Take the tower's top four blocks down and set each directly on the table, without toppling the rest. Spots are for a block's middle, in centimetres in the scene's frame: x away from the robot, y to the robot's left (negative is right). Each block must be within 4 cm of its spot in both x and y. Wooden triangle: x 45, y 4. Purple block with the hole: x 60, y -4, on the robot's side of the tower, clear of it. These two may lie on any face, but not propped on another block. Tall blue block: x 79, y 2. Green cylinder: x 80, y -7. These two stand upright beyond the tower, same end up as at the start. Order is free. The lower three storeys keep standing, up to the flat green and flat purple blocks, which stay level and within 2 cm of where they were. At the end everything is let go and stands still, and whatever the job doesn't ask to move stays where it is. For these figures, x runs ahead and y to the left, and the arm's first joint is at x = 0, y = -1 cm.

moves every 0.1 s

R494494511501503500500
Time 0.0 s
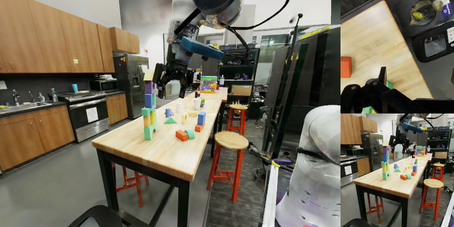C518 R500524357483598505421490440087e620456305

R488487522503507500500
R482480533504510500500
R476475541505512499500
R474475542505513499500
R472475543504513498500
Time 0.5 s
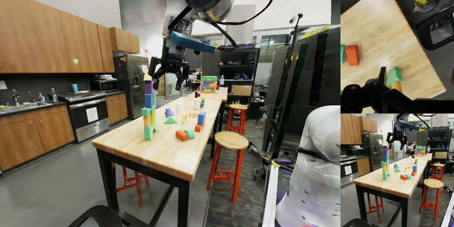C518 R495517368483598512415491449087e615455308

R473474542504513498500
R474474541504513497500
R475473541503514497500
R475473541503514497500
R476473541503514497500
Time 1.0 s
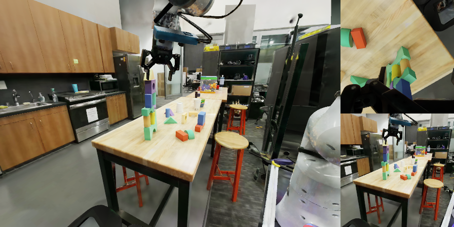C518 R487509382486597520408494462087e604454316

R475473542503514497500
R475474542504514497500
R475474542503513498500
R475475543503513498500
R476476544503514498500
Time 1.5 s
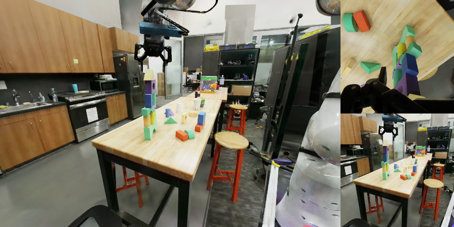C518 R480501397491596528403497476087e593455326

R477477544503514498500
R477479546503514499500
R478481547503514499500
R480483545503513499500
R483487533501510499500
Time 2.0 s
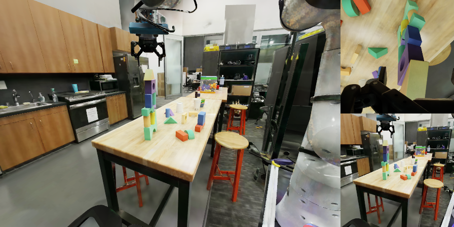C518 R474496413496594534400499491087e582459338

R485489528501509499500
R488490524501508500500
R490491522501507500500
R492492519501506500500
R494493517501506499500
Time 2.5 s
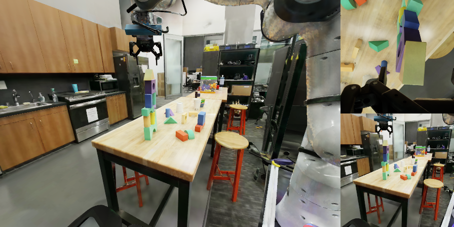C518 R471494421499593536400499498087e575463345

R495494514501505499500
R495494512501505499500
R496494512501505499500
R496494512501505499500
R497494511501504500500
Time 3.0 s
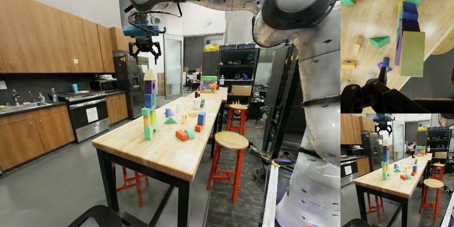C518 R470493426501593537400500502087e571466348

R497495508500503500500
R499496505
R500496503
R500496501
R501496501
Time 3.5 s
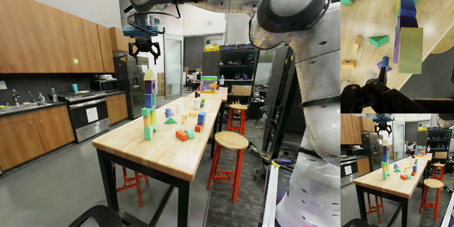C518 R469493427500593537400499503087e570467349

R501496501
R501496501
R501496501
R501496501
R501497501
R501497501
R501497501
R501498501
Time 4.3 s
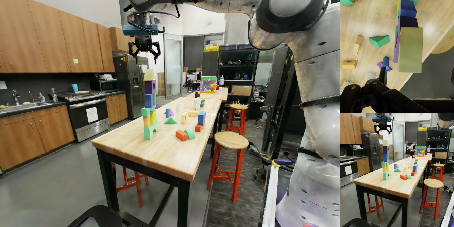C518 R469493427501593537400499504087e569468349

R501498501
R501498501
R501498501
R501498501
R501498501
R500498501
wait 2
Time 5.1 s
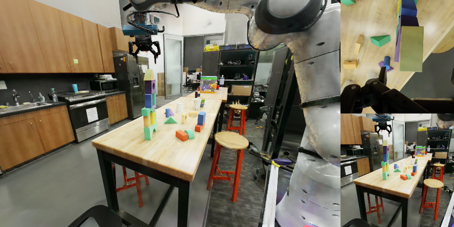C518 R470492427502593537400500505087e568468349

hold
hold
hold
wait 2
R502507503
R503515507500501500500
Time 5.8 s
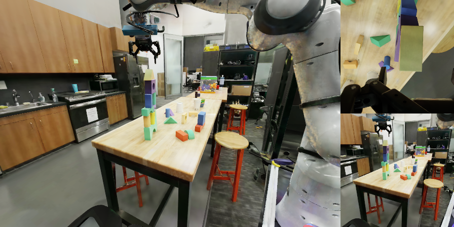C518 R470492427502593537400500505087e568468350

R505526513
R506534516500502500500
R505528513
R504526511
R503524508
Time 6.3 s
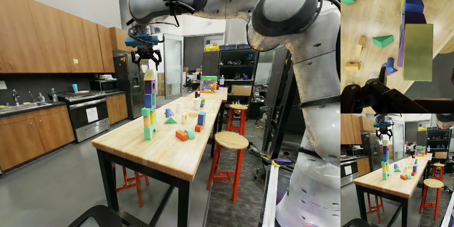C518 R471501433505593537400502508087e569469351

R502518505
R502514503
R503509501
R502506499500499502460
R503504499500499503460
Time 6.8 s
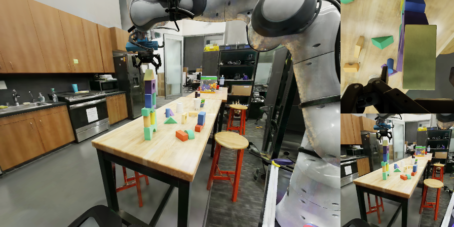C518 R471505434505593537400502508078e569469351

R503503499500499503460
R503502498500499502460
R504502498500499502460
R504502497500499502460
R504502497500499502460
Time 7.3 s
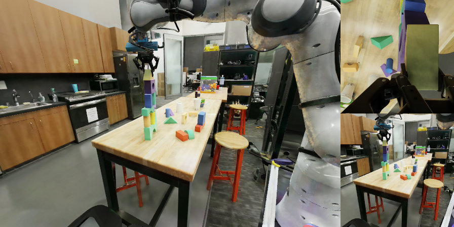C518 R471505434505593537400502507037e569469351

R504502497500499502463
R504502497500499502463
R504502497500499502463
R505503496
R505505495
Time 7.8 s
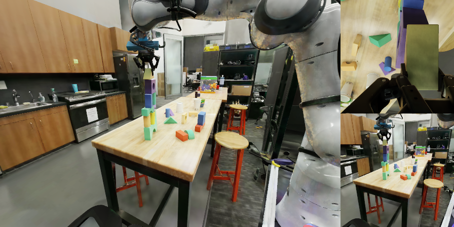C518 R471504435502592538400500507037e571468351

R503507495
R501507497
R499493498
R499478498
R499479499
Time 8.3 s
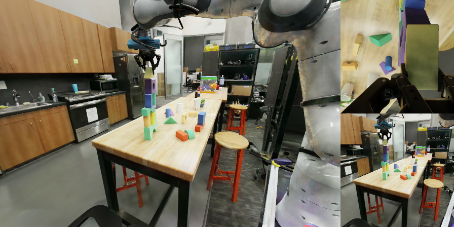C518 R472501434501592539400498507037e572466350

R499485498
R497495498498499498490
R497502498498498497490
R495503499498498498490
R495503501498498498490
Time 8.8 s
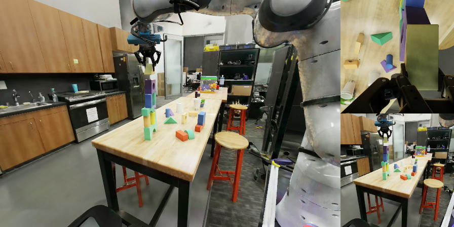C518 R472498433502592539400499508037e572466349

R496502501
R496502502
R496501502
R496501502
R496501502
R496501502
R496501502
R508500493
R519498484499500499490
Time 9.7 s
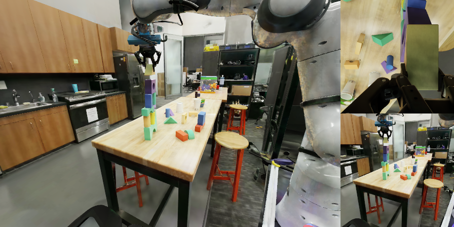C518 R473499433502593538400500507037e572466349

R519497484
R530499477
R538502472500502500490
R545506468
R537505476
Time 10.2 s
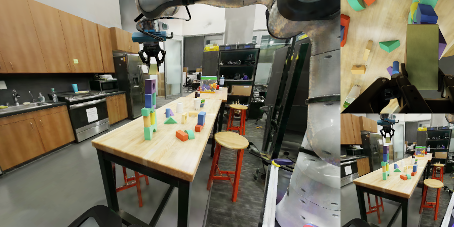C518 R480499425504594535400501507037e579461343

R536514475503503501490
R535522475503503501490
R536530472502504502490
R535537472502504502490
R533541474502504502490
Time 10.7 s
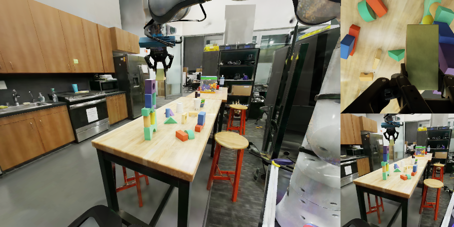C518 R489506416505593535400503508037e589456333

R531543475503504502490
R525532482503504503490
R523533483502504503490
R521535483502504503490
R520541482502504503490
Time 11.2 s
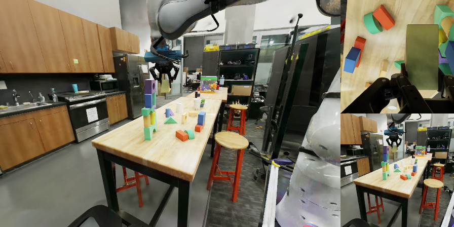C518 R495519409506593535401503510037e595454326

R517532486502503503490
R516534484502503503490
R515535483502503503490
R516541480502503503490
R513532484502503503490
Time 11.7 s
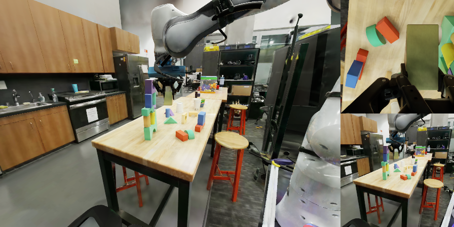C518 R499533404507593535401503512037e598454323

R514533483503503503490
R514534483503503503490
R516540481503503503490
R514531485503503502490
R515532486504502502490
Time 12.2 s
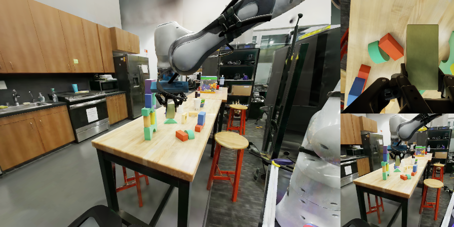C518 R502546398507594534401502514037e599454321

R515533486504502502490
R516539484504502502490
R514530488504502502490
R514531487504501502490
R514533487504501502490
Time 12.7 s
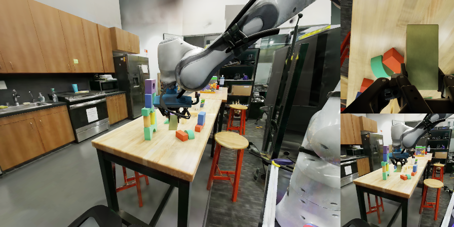C518 R505558393507594534401502515037e599454320

R516539484504501502490
R513530488504501502490
R513533488503501502490
R512536488503501502490
R513541487503501502490
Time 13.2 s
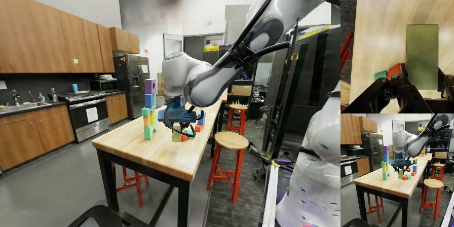C518 R509570388507593535401502515037e599454321

R510535489502501502490
R508533492
R506529496
R505528498502501502490
R505527498
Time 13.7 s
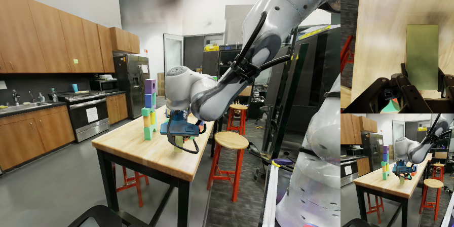C518 R511580385508593536401502515037e596454323

R504524497
R503519498
R502516498
R502514499
R502514499
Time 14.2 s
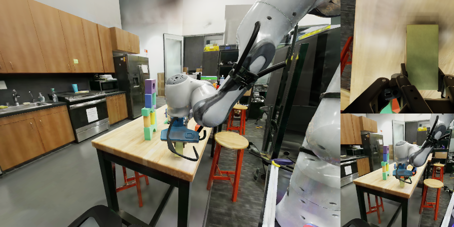C518 R511586385508593536401502516037e593455327

R502513499
R502512499
R502511499
R502509498501500502540
R502507498501500503540
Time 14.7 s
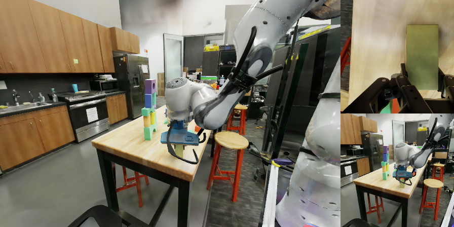C518 R511588385508593536401502516042e591455328

R502505498501500503540
R502504499501500502530
R503504498501500502521
R503504498501500502511
R503504498
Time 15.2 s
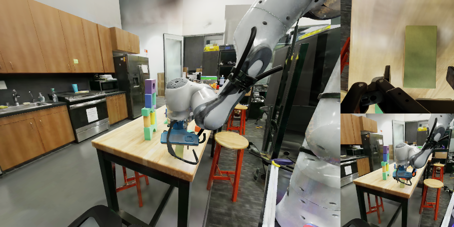C518 R511588385508593536401502515077e591455329

R503504499
R503504499
R503504499
R503503498
R503503498
R502503498
R502503498
R502503499
R502503499
R502503499
R502503499
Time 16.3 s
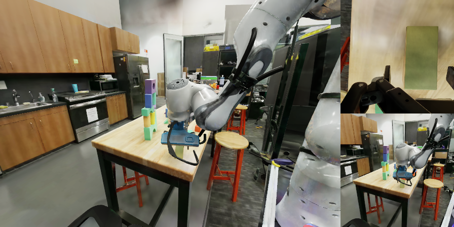C518 R511589385507593537401501515077e591455329

R502503499
R503502499
R502501499
hold
hold
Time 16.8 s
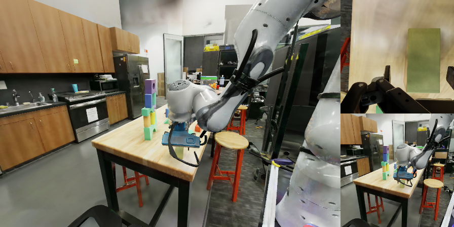C518 R512590385506593537401500516077e592455328

hold
R501483500
R501468500
R493447503
R488431505
R478422508
R471421508501499498500
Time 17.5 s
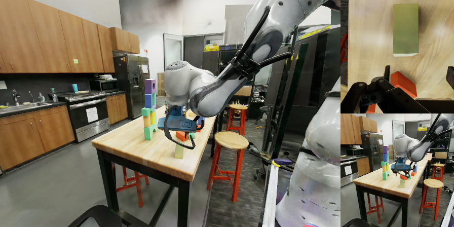C518 R507572388504592539401498517077e597454321

R466425510501500497500
R463429510500500497500
R460433511499500496500
R458435511499500496500
R456438512498500496500
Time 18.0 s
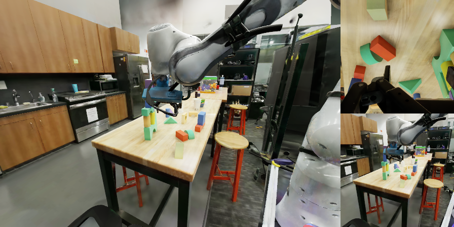C518 R494545394505589545402496518077e597454320

R454439514498500496500
R453440517498500496500
R453439521499500496500
R454441526499500496510
R455442530499500495510
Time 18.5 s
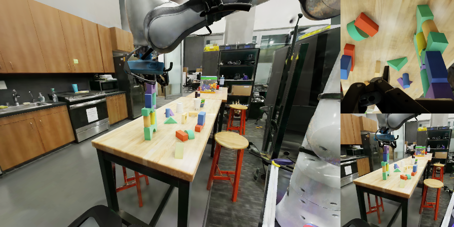C518 R480521402506587548402496520084e589456329

R461448540499500495508
R465453548498500496500
R476470546497500496500
R484484539497499496500
R491495529497499496500
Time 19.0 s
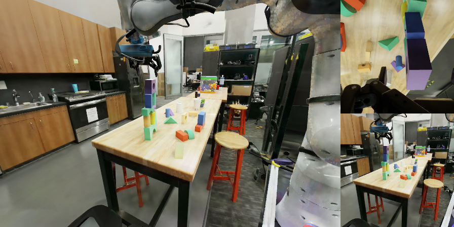C518 R472507419508586550403496522087e578461341

R495498519497498496500
R498497513497498496500
R500496509498498496500
R500496508498498496500
R501497507498498497500
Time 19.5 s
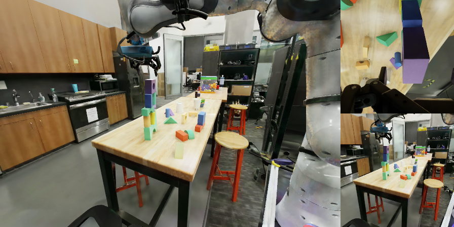C518 R471506425509586550403497522087e575463344

R501498507498498497500
R501498508498498497500
R500498505498498497500
R499499503497498497500
R498499500497498497500
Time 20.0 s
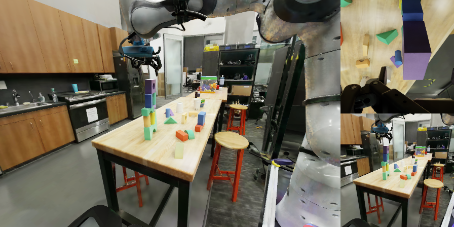C518 R472506427509586550403497523087e575463345

R499499499497497497500
R499499498498497496500
R500499498498498496500
R500499498498498497500
R500499497497498497500
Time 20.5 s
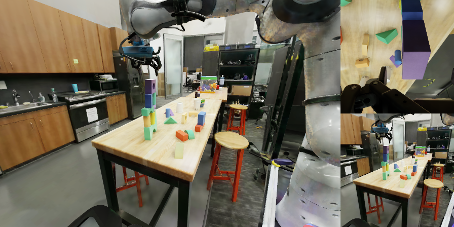C518 R472506428509586551403497523087e574464345

R499499497497498497500
R499499497497498497500
R500499497497498497500
R500500496497498497500
R500500496497498497500
R500500496497498497500
R500500496497498497500
R500500496497498497500
R499500496497498497500
R498500497498499498500
R498500497
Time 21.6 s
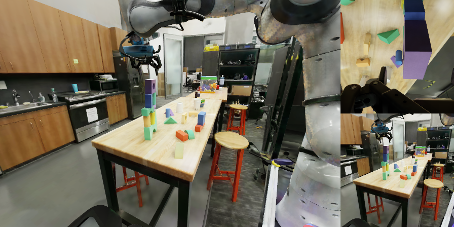C518 R472506427511586550402500521087e574464346

R498500498
R499500498
hold
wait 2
R502510504
R503520510
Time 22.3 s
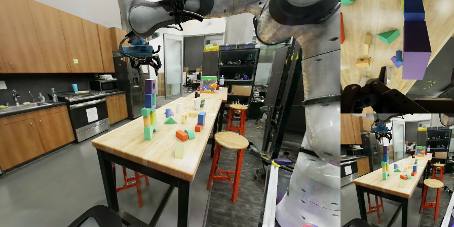C518 R472506428511586549402500522087e573465346

R504528515
R503532516
R502527513
R502518508
R502511504
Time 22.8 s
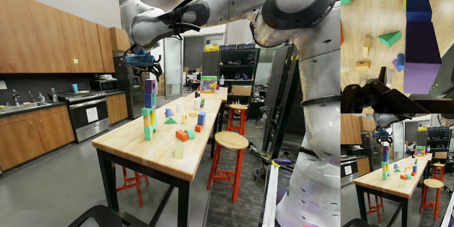C518 R473515433513587548402502522087e572466348

R502505501501499502460
R501503500501499502460
R501503500501499502460
R501503500501499502460
R501503500501499502460
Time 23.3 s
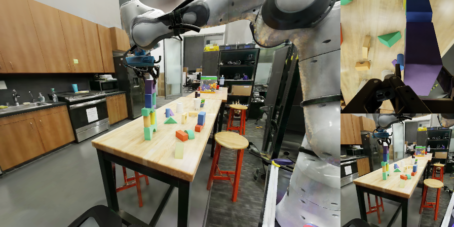C518 R473515433513587548402502522047e572466349

R502503500501499502460
R502503500501499502460
R503502500500500502461
R504502499500500502462
R504502499500500501462
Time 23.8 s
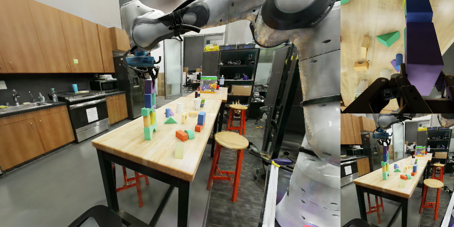C518 R472516433512587548402501522038e572466349

R503502498
R503502498
R503502498
R503502498
R503488498
R503474498
R503474498
R503479498
R503488497
R502494498
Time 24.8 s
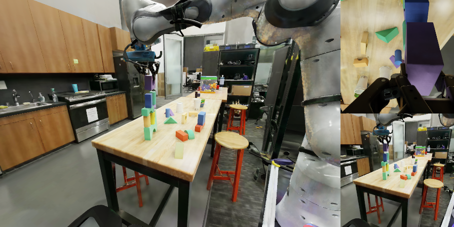C518 R473510434510586550402499521038e573465348

R502496498
R502496498
R502496498
R502496498
R502496498
R501497498
R499498498
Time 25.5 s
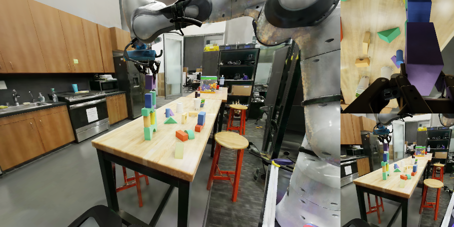C518 R474509433511587549402500521038e573465348

R498499499
R498500499
R498501499
R498501499
R498501499
R498501499
R498501499
R498501499
R498501499
R498501500
hold
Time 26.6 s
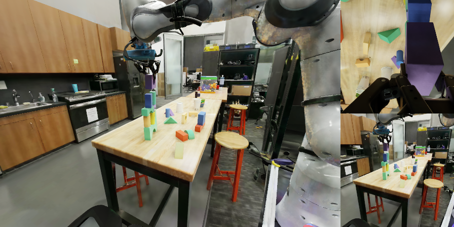C518 R474509433511587548402501521038e574465347

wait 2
R513499496
R527497491
R527497491
R538502487501498500490
R544509484502496501490
R550516482502495501490
